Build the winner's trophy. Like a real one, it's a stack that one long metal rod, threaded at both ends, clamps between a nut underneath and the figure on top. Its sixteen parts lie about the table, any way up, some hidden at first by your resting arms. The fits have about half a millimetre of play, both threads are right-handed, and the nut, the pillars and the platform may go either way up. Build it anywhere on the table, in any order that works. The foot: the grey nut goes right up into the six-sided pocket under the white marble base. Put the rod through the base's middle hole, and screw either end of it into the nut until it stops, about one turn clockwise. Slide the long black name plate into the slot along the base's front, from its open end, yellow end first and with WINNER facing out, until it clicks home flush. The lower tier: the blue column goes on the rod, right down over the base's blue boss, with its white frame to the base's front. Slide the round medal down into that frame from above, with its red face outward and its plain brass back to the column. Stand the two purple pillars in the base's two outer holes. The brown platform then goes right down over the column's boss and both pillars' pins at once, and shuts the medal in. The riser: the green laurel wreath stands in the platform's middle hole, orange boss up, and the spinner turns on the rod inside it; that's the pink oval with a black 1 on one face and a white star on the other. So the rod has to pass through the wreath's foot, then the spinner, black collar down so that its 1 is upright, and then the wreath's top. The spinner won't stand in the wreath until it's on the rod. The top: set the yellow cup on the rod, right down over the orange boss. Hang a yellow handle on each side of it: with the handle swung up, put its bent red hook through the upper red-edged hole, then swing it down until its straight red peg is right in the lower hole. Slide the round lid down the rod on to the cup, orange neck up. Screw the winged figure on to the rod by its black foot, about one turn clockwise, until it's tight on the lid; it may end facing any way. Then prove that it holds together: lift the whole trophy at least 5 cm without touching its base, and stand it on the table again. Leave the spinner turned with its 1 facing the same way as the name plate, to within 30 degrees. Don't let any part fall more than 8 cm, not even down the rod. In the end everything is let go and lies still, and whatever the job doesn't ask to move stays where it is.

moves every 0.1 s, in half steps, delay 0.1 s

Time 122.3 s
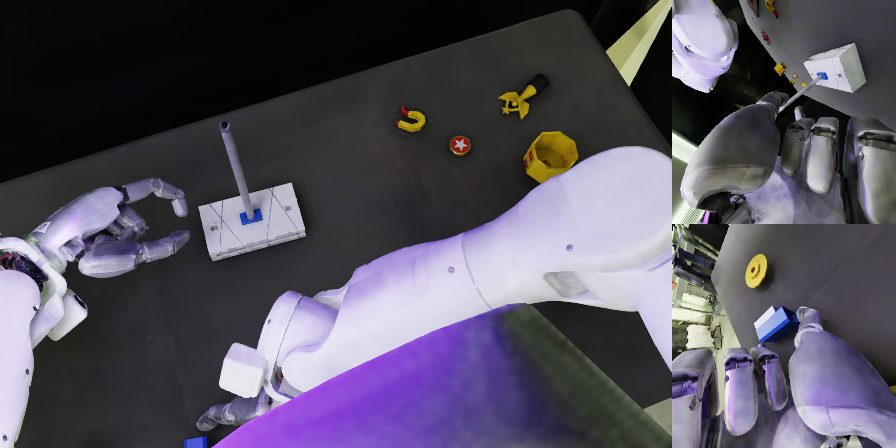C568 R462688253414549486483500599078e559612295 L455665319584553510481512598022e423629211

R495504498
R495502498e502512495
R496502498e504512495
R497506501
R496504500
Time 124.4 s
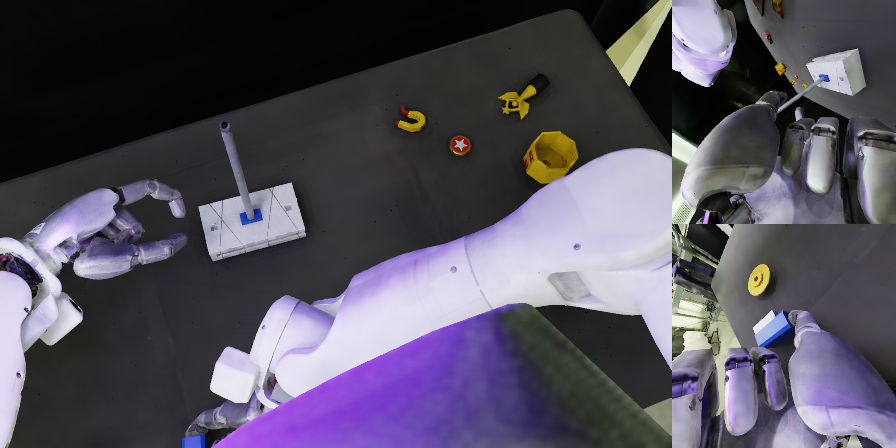C568 R460684254413549494491496599055e561612295 L454662316585552507479521596028e422628208

R494478524514528502490 L492478470473492492506
R497480527510520502490 L491486476478494495508
R500482524505508504490 L495494487488498497506
R500484524503504503490 L498494490490498498500
R500484524503504503490 L496494489490498498500
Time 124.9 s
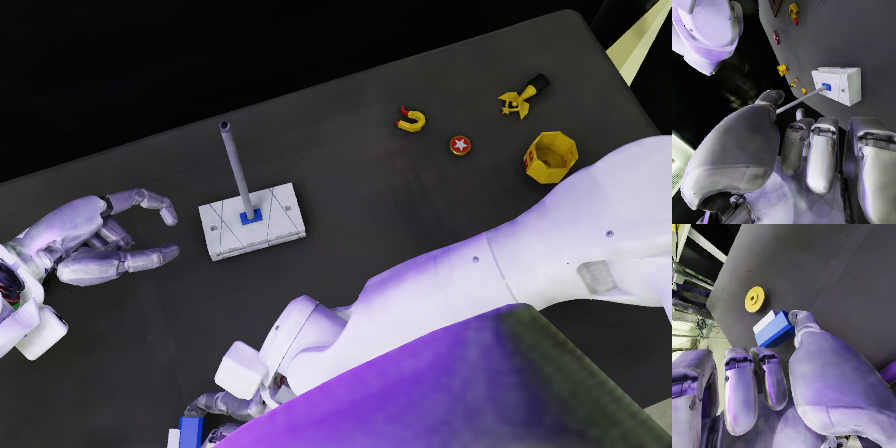C568 R459679260412547508503489599055e565610296 L453659312587549503477535591036e420627205

R498484523502504505490 L498496490492498499500
R498484523502504505490e518504499 L498496490492498499500
R498484523e518506499 L499494488490498498500
R500492513501502503490 L499496493494498499500
R500490515 L496500494495498498506e488486497
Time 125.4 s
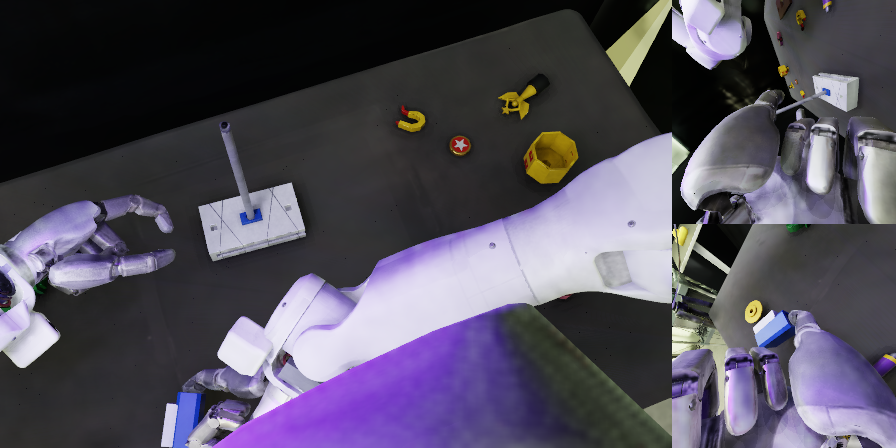C568 R459675266411544512507488599055e569609297 L453658310588548501476543587037e419626204

R500486520500500504490 L497500492493498497506e486484496
R501484522 L495496491492498499500
R501486522500500504490 L498496490490498498500
R500484524499500506490 L498498490490498498500
R500484524 L498498490492498499500
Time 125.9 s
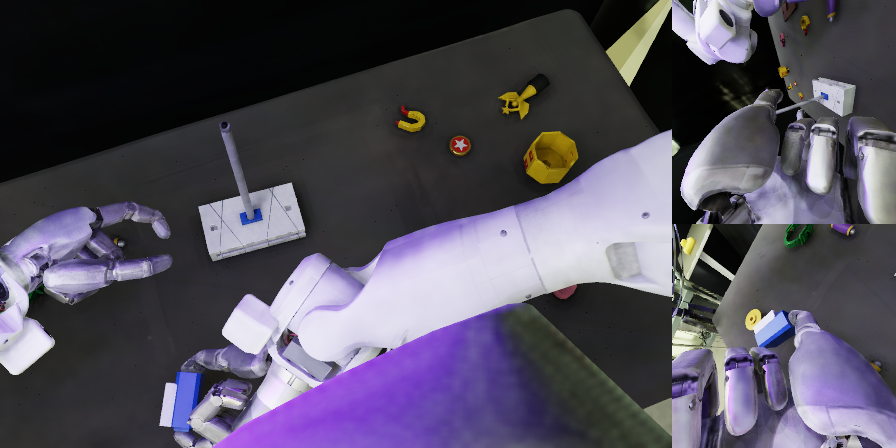C568 R459671272409540512508488599055e571608298 L452657307589546499475550583040e417623203

R500484524500500504490 L495498491492498499500
R501486518 L497500492494498499500
R501488518500500504490 L499500493494498499506e489486495
R500486520 L497502492492498499506e488484497
R501484522500500504490 L495500491492496499500
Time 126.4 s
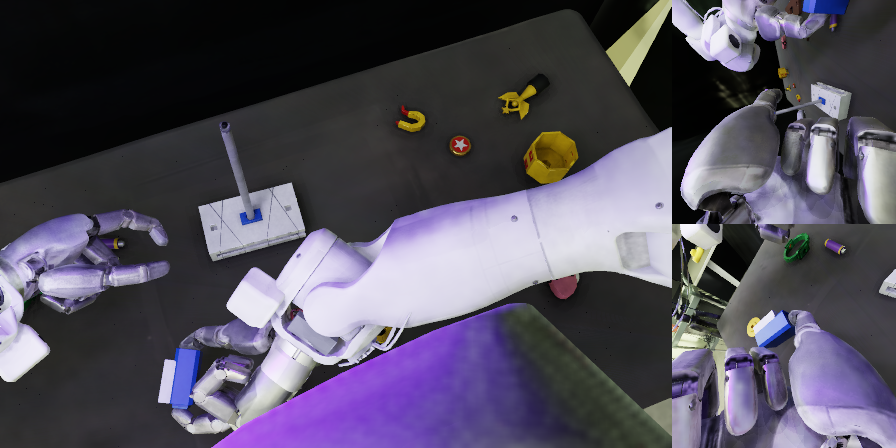C568 R459668277408536512508489599055e573606298 L451657305590544498474556578045e415622202

R500484524502500505490 L498500490490498498500
R500484524500500504490 L498502490490498498500
R501484522500500504490 L497502492493498497500
R501484522500500504490 L495502491493498497500
R499488517 L497502492492498499500e487480499
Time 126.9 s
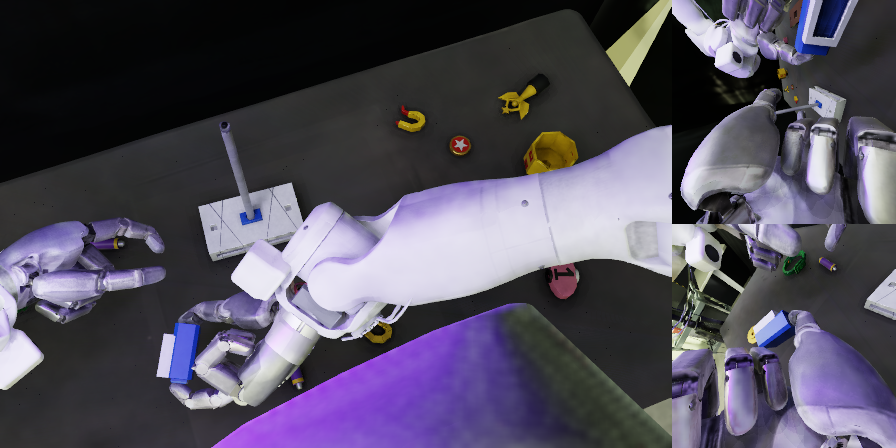C568 R459664283406532512509489599055e574604299 L450658303591542496474563573045e414619201

R499488517500500504490 L497502488487496499506e484474497
R500486520 L493500481482494496506
R500484524500500504490 L493504477478494495500
R500490513 L491504476476494494500
R501498503 L492504474475494493500e484466497
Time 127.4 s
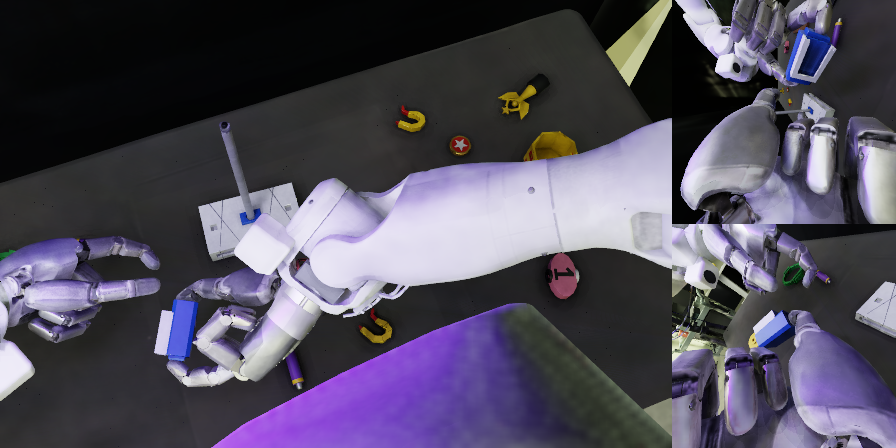C568 R459661288405529513510489599055e575604299 L449658298593536494474577558050e411615199

Re506512496 L494504480480494495500e483462499
Re506512496 L489502480482494496500
L493504477478494495500
L492504479480494495500
L492502483482496496500
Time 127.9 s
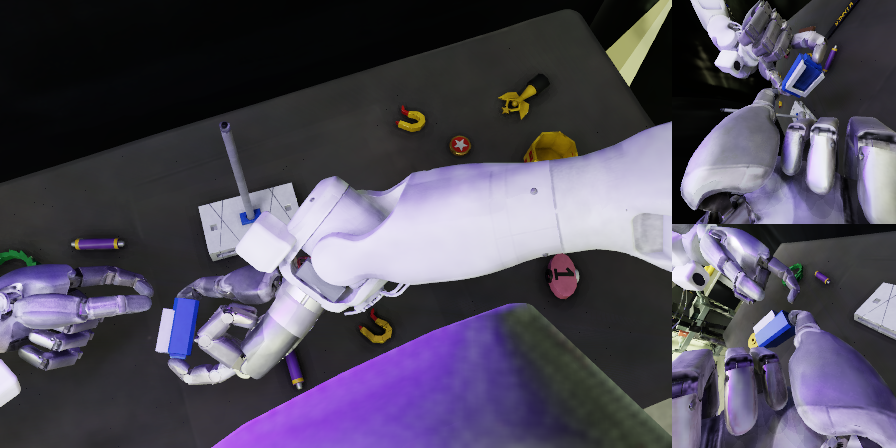C568 R459661287405530512509489599055e576605299 L447660292595531493475587543050e408608199

L492500483482496496500
L491500485484494497500
L493500486486496496500
L496500494494498499500
L498500495494498499500
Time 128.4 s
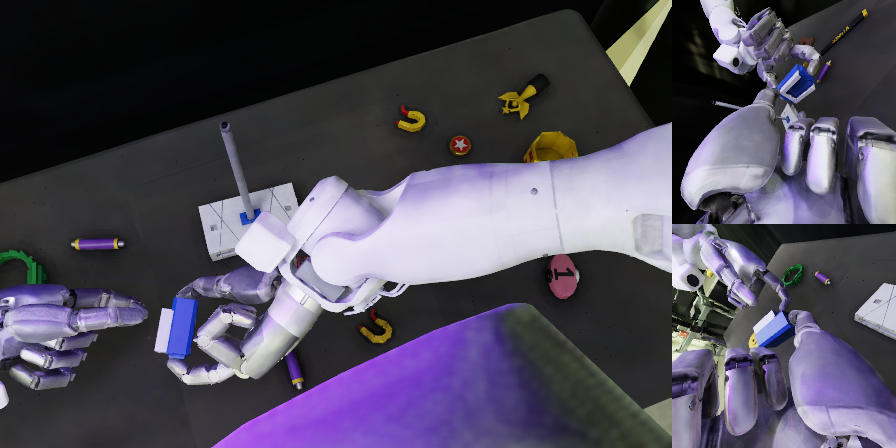C568 R459661287405529512509489599055e576605299 L446660289596527492477592530050e406598201

L501502489490498498500e497474507
L501502489490498498500
L501500492492496499500
L501502492492496499500
L499500493493498497500
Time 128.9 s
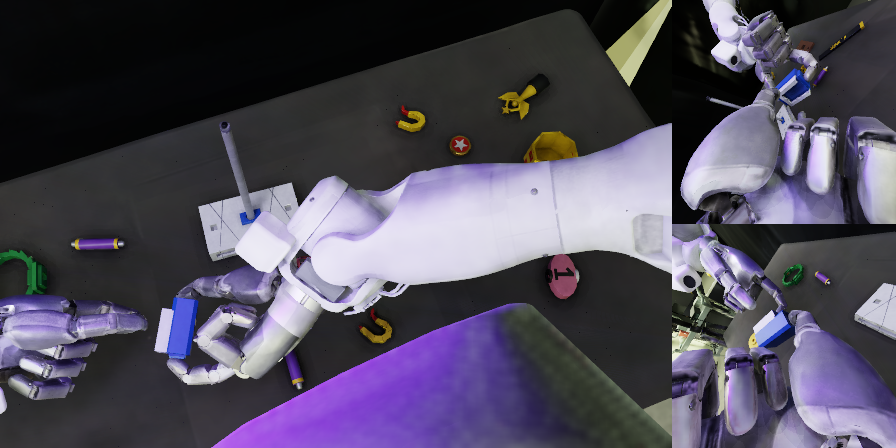C568 R459661287405529512509489599055e576605299 L446661286597524493478595521050e405593202

L501500494493500497500
L502500496
Re503510497 L503500497
Re503510497 L503502497498498499500e500480509
L504502495e500474513
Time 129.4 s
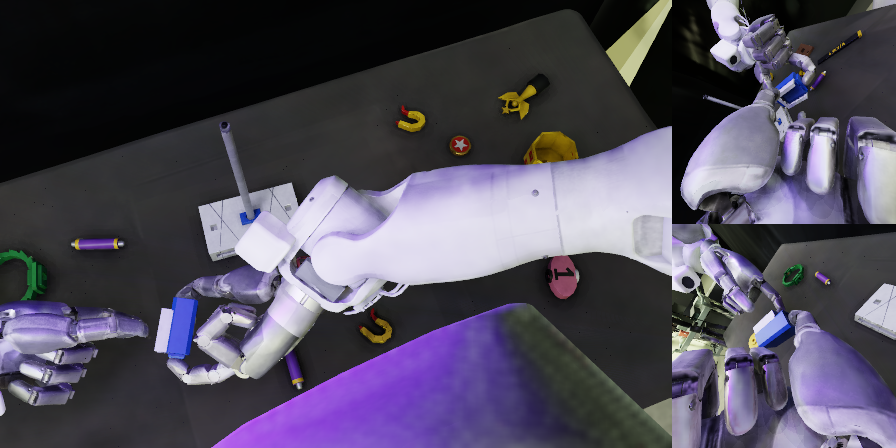C568 R459661287405529512509489599055e576606298 L447662284597522492479596517050e405591204

L507498499497500501500
L507502499
L505502498496500498500
L506502496
L506502496498498499500e502476514
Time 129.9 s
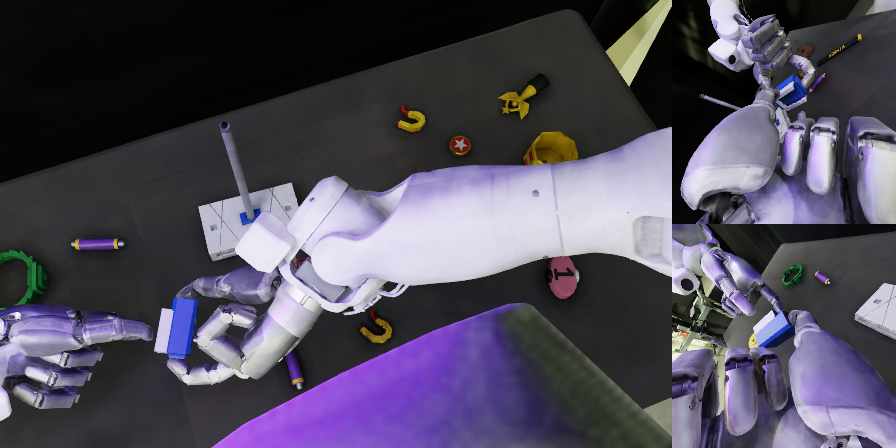C568 R459661287405529512510489599055e576606298 L448662284597521492480597515050e405587206

L506502496497498501500e502470519
hold
hold
hold
hold
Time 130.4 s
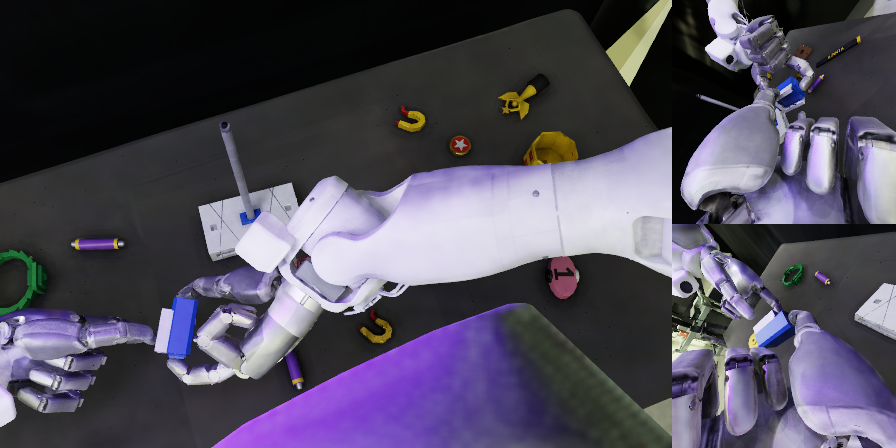C568 R459661287405529512509489599055e576606298 L449662283597522493479597514050e406584207

hold
L507502499
L514504498
L514504498
L509502500e505478518
L509502500e506472520
L511498501
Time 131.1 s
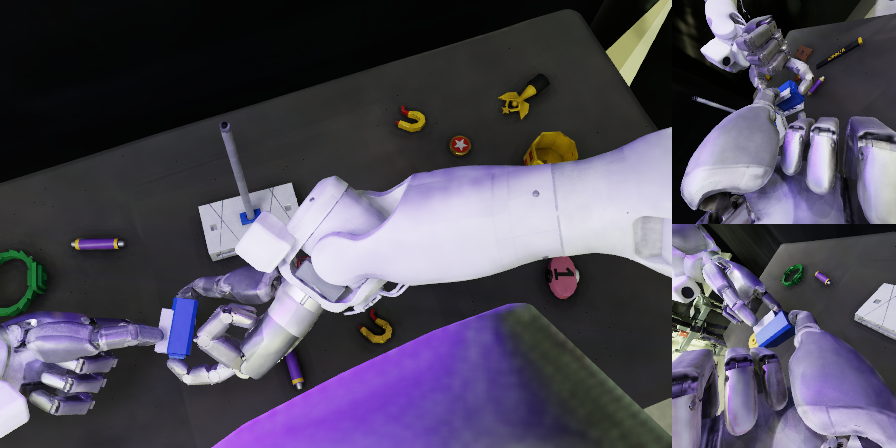C568 R459661287405529512509489599055e576606298 L452662283597522493479597514050e406582209

L510502498
L509502500501500503500
L507502499e507478514
L507502499e509476519
L508500501
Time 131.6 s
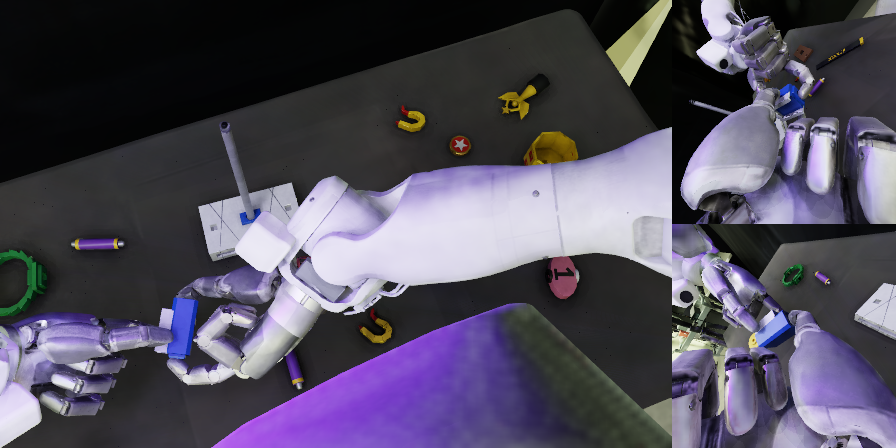C568 R459661287405529512509489599055e576606298 L454663283597523493478597514050e407578212

L506500501
L507500499
L507502499e507486514
L506502501e508482517
L506500501
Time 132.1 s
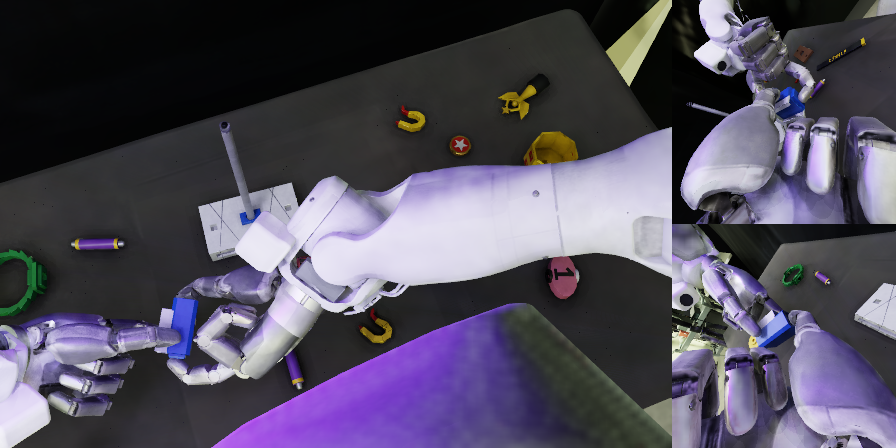C568 R459661287405529512509489599055e576606298 L456663283597523493478597514050e408576214

L505502498
L505502498
L507502499
L507502499e507486514
L504502500500500500460e507488514
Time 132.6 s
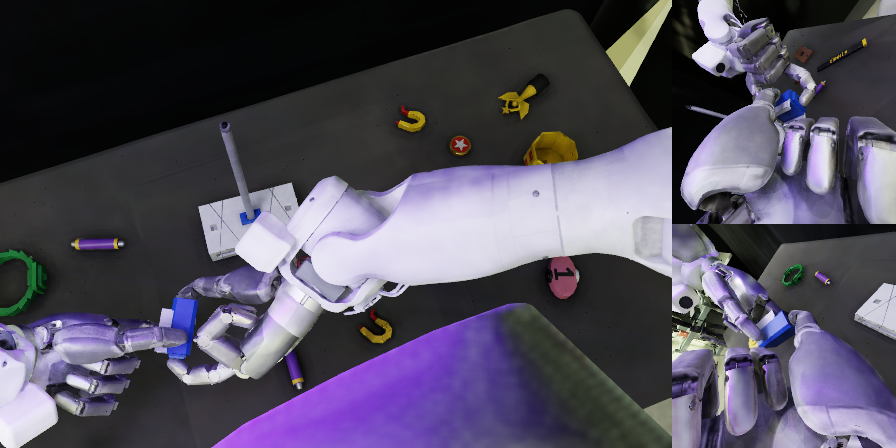C568 R459661287405529512509489599055e576606298 L458664282597523493478597514045e409575215

L502498501500500500460
L500500500500500500462
L500500500500500500462
L500500500500500500463
hold
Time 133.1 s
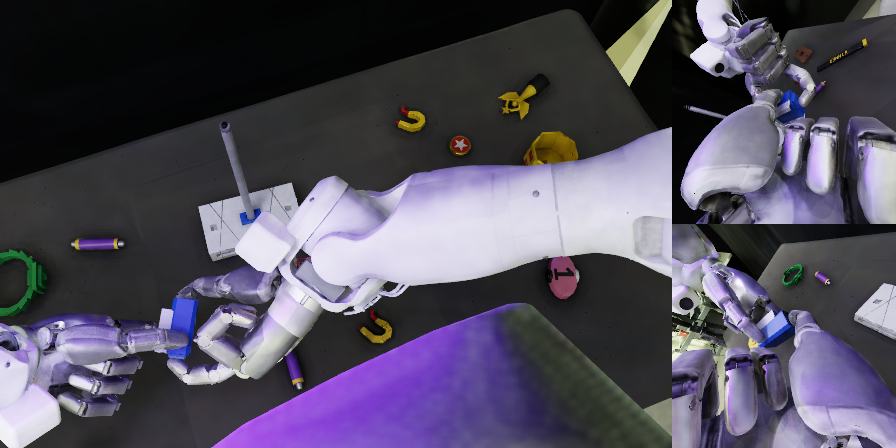C568 R459661287405529512509489599054e576606298 L458664283597523493478597514041e409574216

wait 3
R500500500500500500522
R500500500500500500522
R500500500500500500520
hold
hold
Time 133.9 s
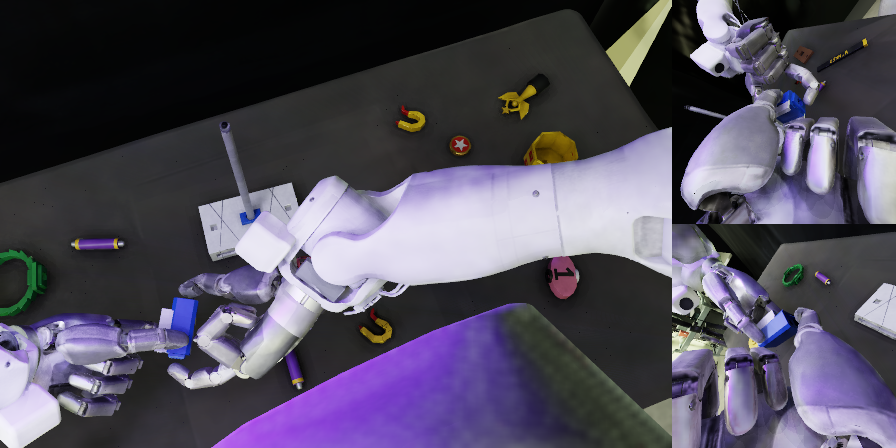C568 R459661287405529512509489599071e577606298 L458664283597523493478597514041e409574216

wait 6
R506490501500496500500
R513480500502492501500
R516476499502490501500
R515478500500490500500
R514478502504490500500
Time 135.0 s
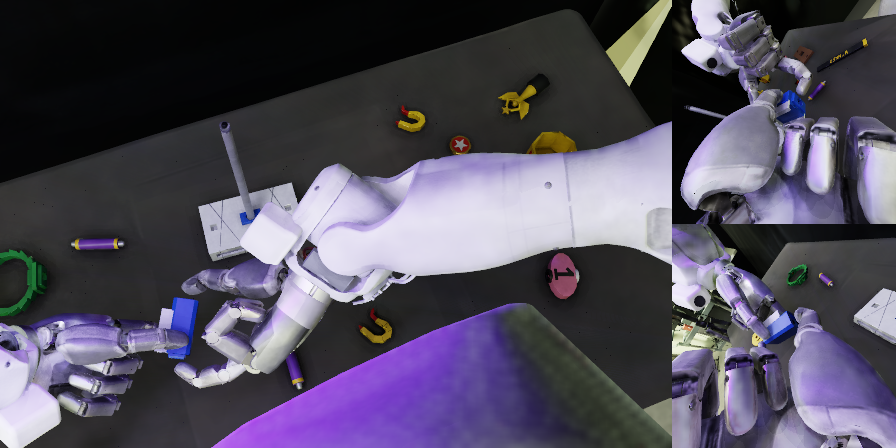C568 R461656287404529506503488599072e579603299 L458664283597523493478597514041e409574216

R516478503507490499500 Le507490510
R518478504509490500500 Le506488511
R518478504509490500500
R516478503507490499500
R512482503507492499500
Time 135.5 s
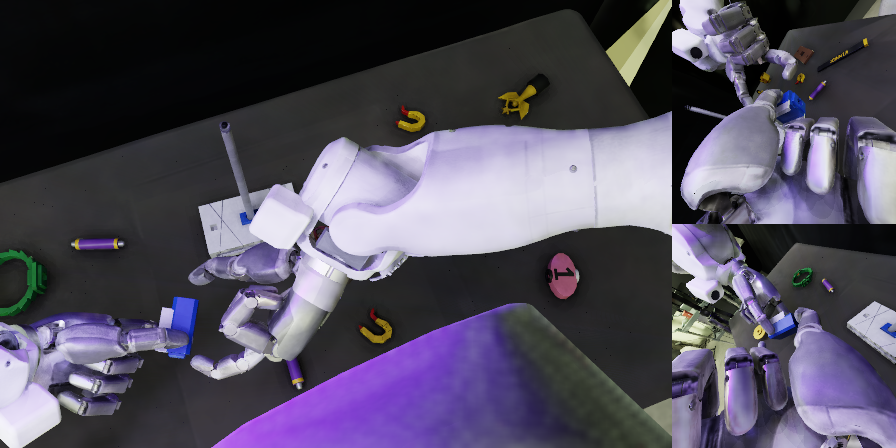C568 R466650288404529499493480598072e582596300 L458664283597523493478597514041e410573217

R517480510519492498500e509462504 L505488504498492495490
R525474518531488499500e515448505 L508476510496486489490
R520478518529490500500 L508474510496484489490
R516486514520494500500 L509476509496484489490
R514488513518496499500 L509476509497486488490
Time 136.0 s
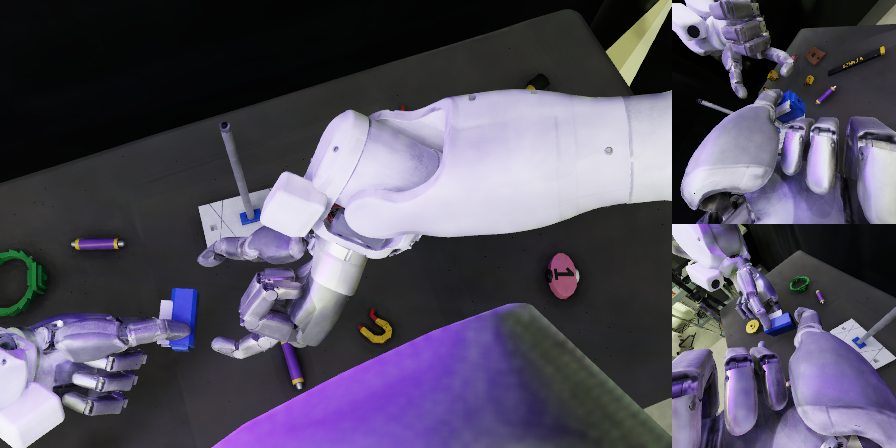C568 R471645291405530498485462591072e584588301 L460659285599515504485598509041e409572215

R513488510518496499500 L508476510497486488490e503486499
R508494506509496500500e500470500 L504484506498492495490e505484504
R507494508509496500500e497466501 L506484507498492495490
R509488509515496500500 L507480508496486489490
R513486510518496499500 L508476510496484489490
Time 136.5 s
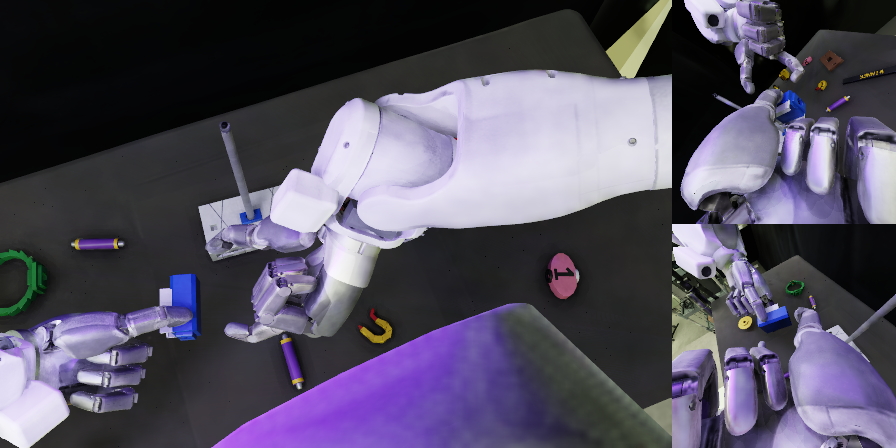C568 R473643293405531498482451585072e586582301 L462653287599506514493600505041e409570213

R512488512518494499500 L508476510496486489490
R507494508511496501500 L504486506498492495490
R508492506511498501500e501472498 L504486506498490495490e504486500
R511490509515496500500e502464496 L507478508498486490490e503484497
R510486511518494499500 L508474510496486489490
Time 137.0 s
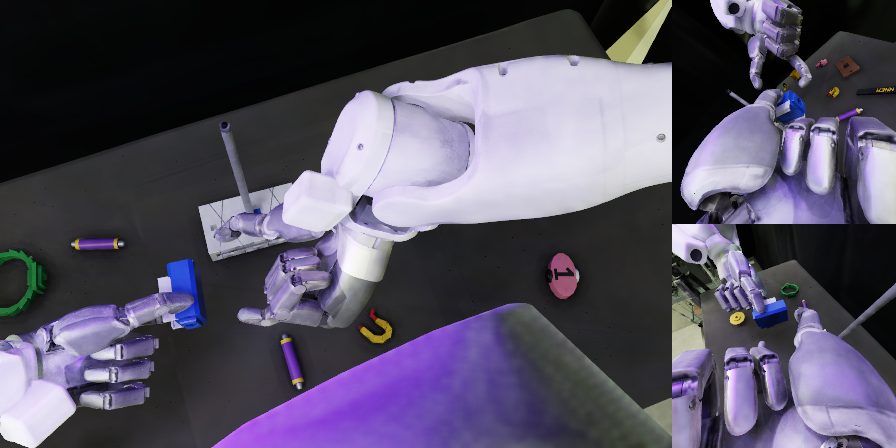C568 R476640296405531498478438576072e588577300 L464647289596498526502600501041e408568211

R511488509518494499500 L508476510496486489490
R508492506511498501500 L506486505498492495490
R508496506511496501500 L504486506498490495490
R511494509514494498500e498470495 L507480510498486490490
R512492512516494499500e499464493 L508476510496484489490
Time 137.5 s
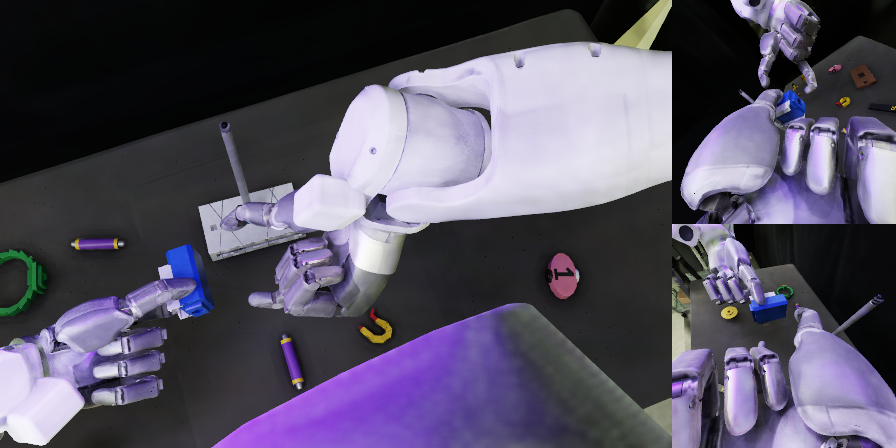C568 R479639298405533499475430567072e589572299 L466643291593492536509600500041e408567208

R511490509518492499500 L508476510496484489490
R508496506511494501500 L504484506498492495490
R507500508509494500500 L504486506498492495490
R511504509512492497500 L507480510496486489490
R513502510514490498500 L508476510496484489490
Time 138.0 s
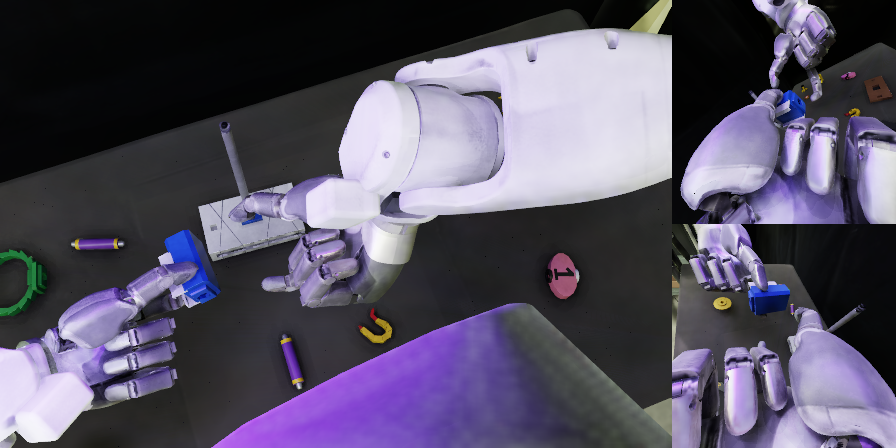C568 R482638301406534496470423556072e589567297 L468637293587485546518598498041e407567205

R513502510514488498500e493472492 L508476510496486489490
R508502506507494499500e490474493 L504486506499492493490
R507504508510492498500 L503486508499490493490
R512508512513488495500 L506480511496486489490
R514508513515486496500 L508478512495484487490
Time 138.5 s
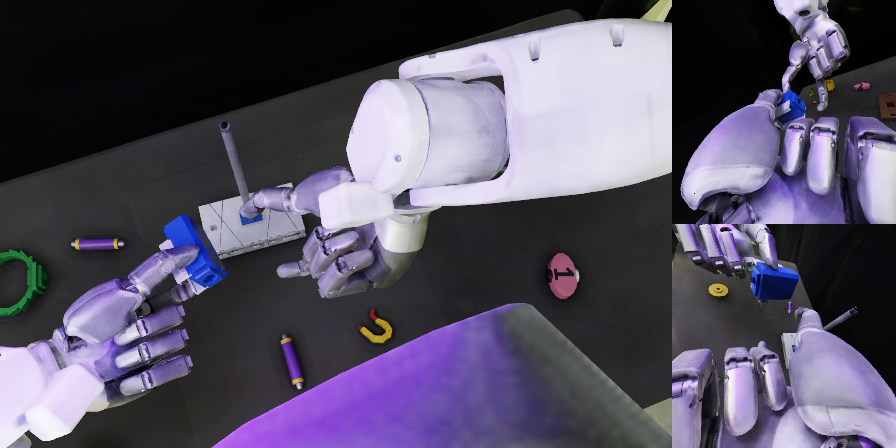C568 R485639303408537492463418544072e588562296 L470632295580479556527596497041e407567203

R511508509512490497500 L506484511494488489490
R513508510512488497500 L505484513493488486490
R518510515517484497500e484468491 L505484518493486481490
R518512515518484495500e479464488 L505484518493484481490
R517510516520484496500 L505484518493486481490
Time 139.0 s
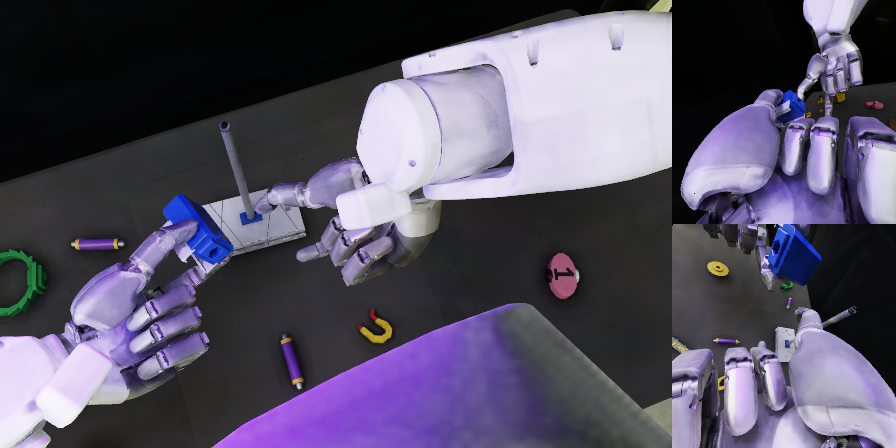C568 R489642307411543485455414525072e585557295 L472626300567470568544590496041e407568203

R518512515520482496500 L504484520491486481490
R516510514518484495500 L502486519493486481490
R518510515518484495500e475468488 L504488520493486481490
R519512515518484495500e469464486 L504486520492486479490
R516510514518484495500 L505486518491488481490
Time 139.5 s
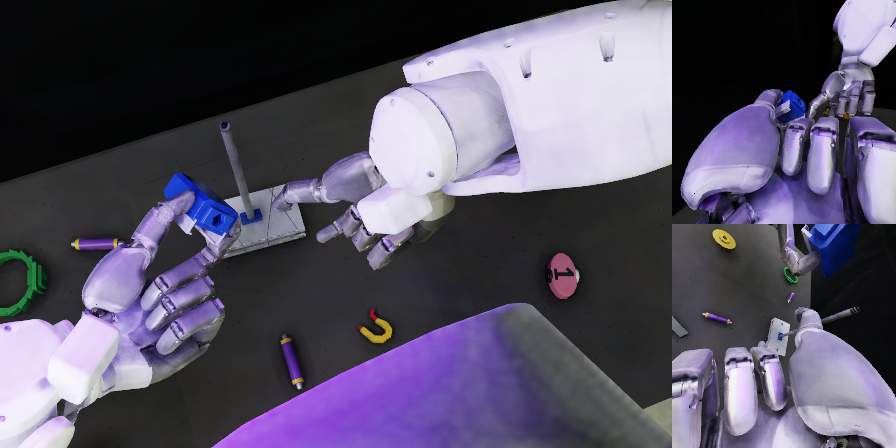C568 R494645311416550479449414503072e581551292 L473621305551464578560580497041e407570205

R518512515518484495500 L505488518491486481490
R517512516520484496500 L504486520491486481490
R516510514518484495500e471476487 L504486520493486481490
R518512515518484495500e465472484 L504488520493486481490
R518512515520482496500 L507488519491486481490
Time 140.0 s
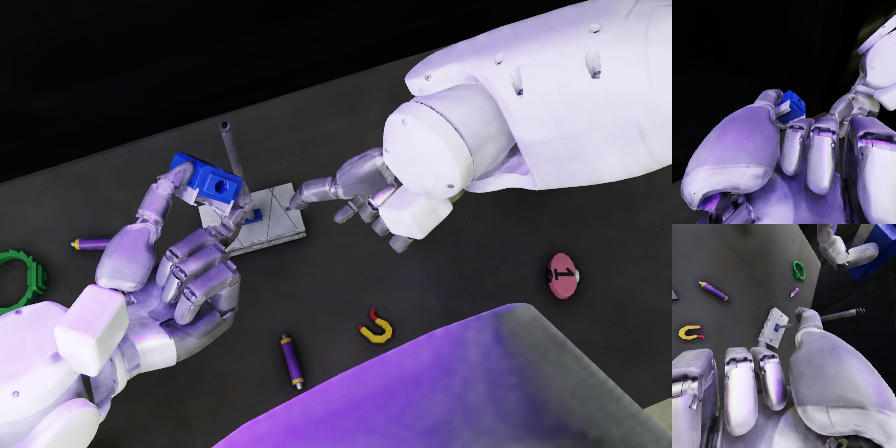C568 R498648315421557477446418482072e577547290 L474618310536462585573568500041e407571208

R518512513518484495500 L505486518491488481490
R518510515518484495500 L505486518493488481490
R517512516518482495500e476486489 L504488520491486481490
R516512514518484495500e474486490 L505488518491486481490
R516510514518484495500 L504490520491486481490
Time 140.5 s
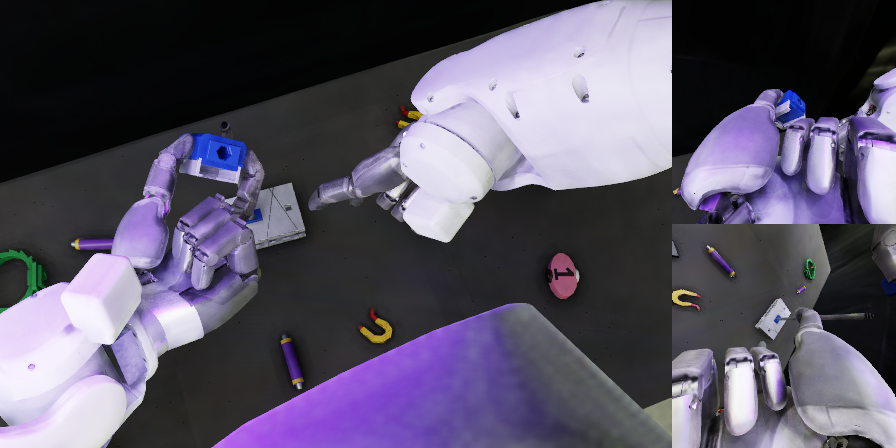C568 R504652319428565475447426459072e572544288 L475613315515464592585552506041e408572211

R519512515518484495500 L502492519491488481490
R518512515518484495500 L502492519490488482490e501514512
R518512515518484495500 L498494519489488482490e500516509
R519512515520484496500 L494500517488488479490
R518510515518484495500 L495500515489490482490
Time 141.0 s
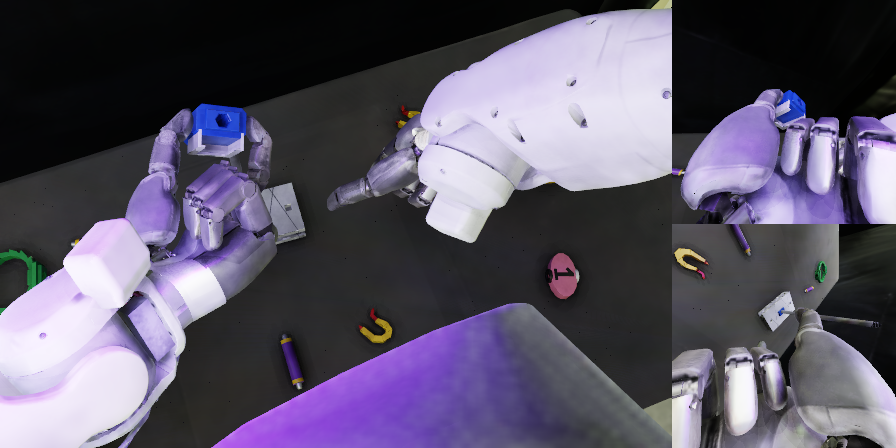C568 R508655323434571476451436441072e569543287 L475610320500470595592537511041e408575214

R516510514518484495500 L497500516490490482490
R516510514517486497500 L495502515490490482490
R514510513515486496500 L496502514490492484490e497526501
R511508509511490496500 L497502512492494490490e496530498
R509508509510492498500 L494506508492494490490
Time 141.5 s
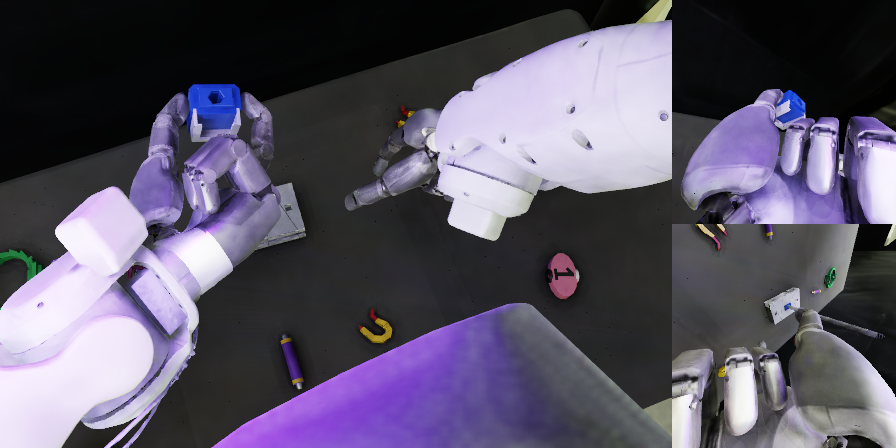C568 R512657327440577479458447426072e567543287 L474610324488479597596523517041e408579216

R511508509512490499500 L496504509491494487490
R512508508511490496500 L498504510492494490490
R510506507509492495500 L498504510493496490490e500532500
R507506508508492497500 L499502508493496490490e497540497
R506506505507494499500 L498506505494496493490
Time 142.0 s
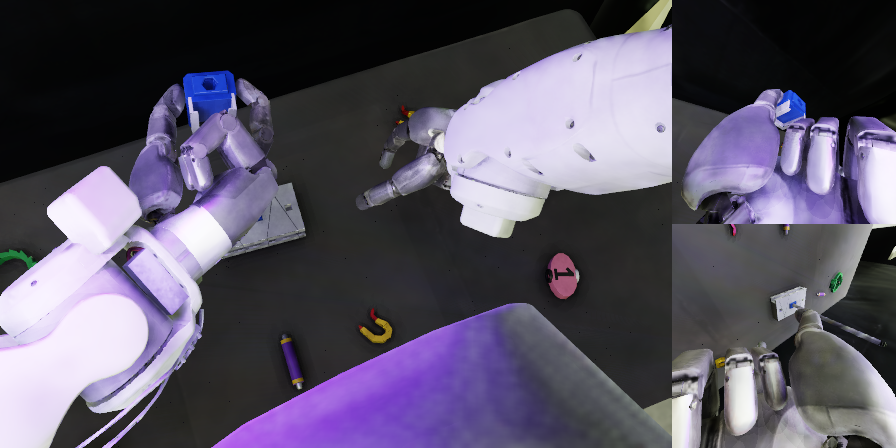C568 R514659328444580481462454419072e566543287 L473609326482486597597515520041e408583216

R505504504504496500500 L499506506494496493490
R503502503504496500500 L499506508493496492490
R503502503 L499506508493496492490e502534501
R504502502503496499500 L499506506494496493490e501544498
R504502502 L498512504494496493490
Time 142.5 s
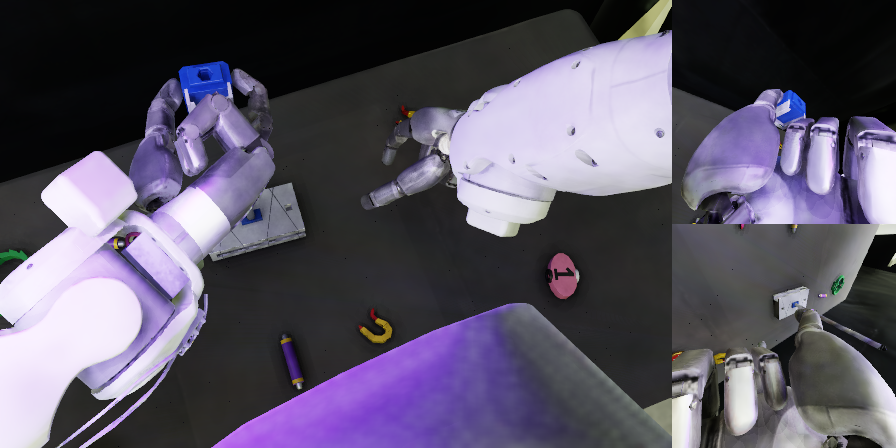C568 R516659329445581482465458416072e565544288 L472610328477492597597508523041e409590216

R501502503503498499500 L500506504494496493490
R501502503504498500500 L499506506494496493490
R502500501 L500506504496498494490e504534500
R502500501 L501506503e505542498
L501514503495498496490
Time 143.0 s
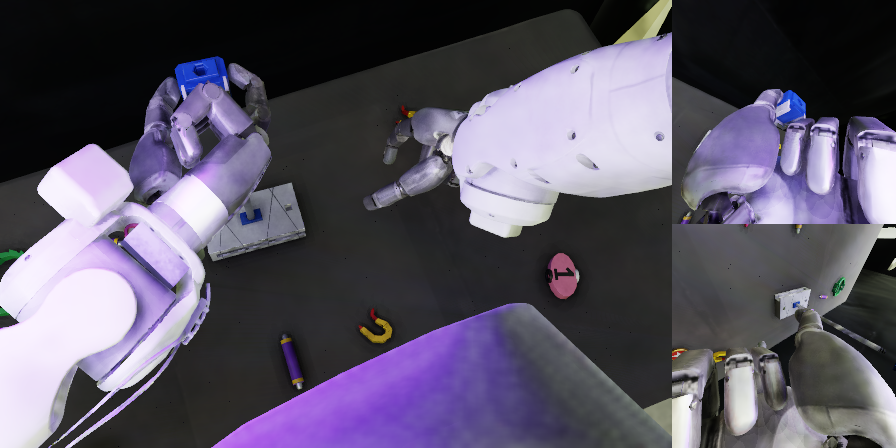C568 R516660330445582483466459415072e565544288 L471610329475496597597504525041e409595216

L503510503495498496490
L503510503495498496490
L501510503e509538500
L501508503497498497490e510546498
L502510501
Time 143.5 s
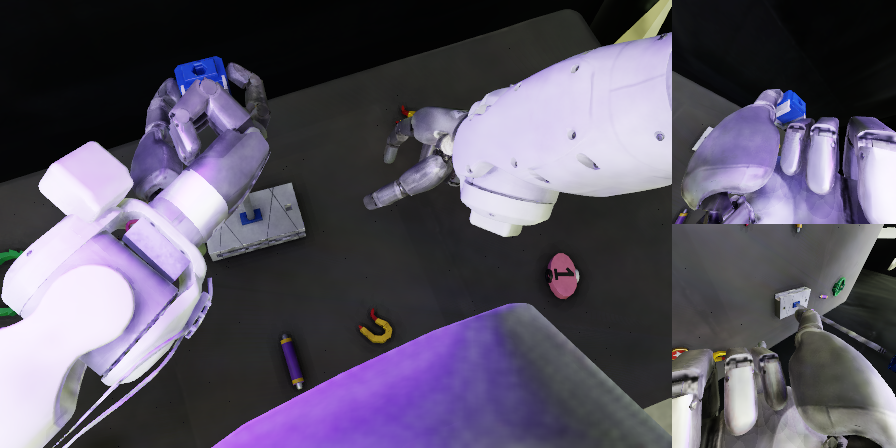C568 R516660330445582483466460415072e565544288 L471612330472499596596500528040e410600216

L504504500
L504504500
L504504500
hold
hold
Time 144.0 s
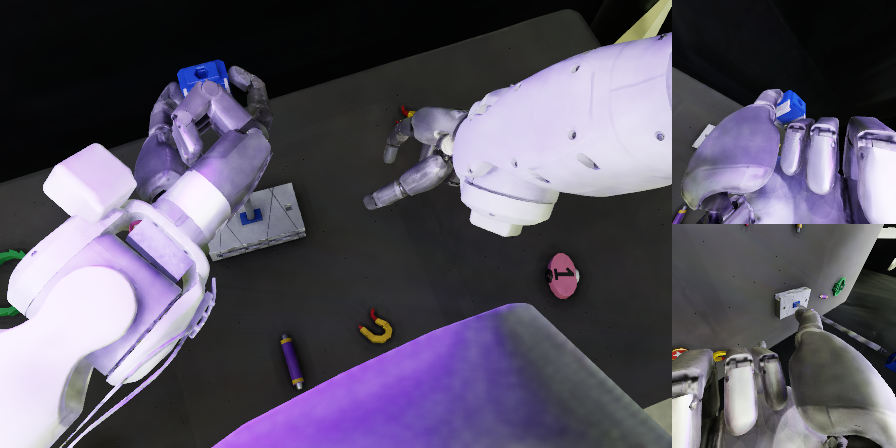C568 R516660330445582483466460415072e565544288 L472612330473500596596500527040e411604216

hold
L503502499
L503504497499502502490
L504506495
L503504497e508530493
L503502497502502501490e509538491
L506508496
L504506495
